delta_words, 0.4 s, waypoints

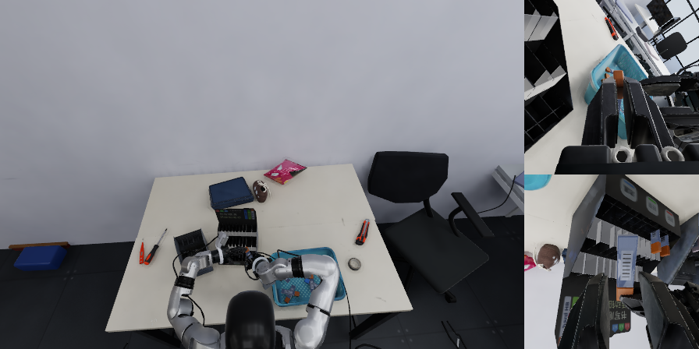R -66 923 384, -35 73 59, -82 7 -56, 27. L -102 915 418, 92 21 33, 38 -72 -59, 5. Camera 1077, -3 75 66, 100 3 0

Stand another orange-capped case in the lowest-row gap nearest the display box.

R right 66 down 42 near 16 tipnear 17 ccw 6 tipright 16 open 1 L left 26 down 4 near 1 tipaway 7 ccw 15 tipleft 23 close 5
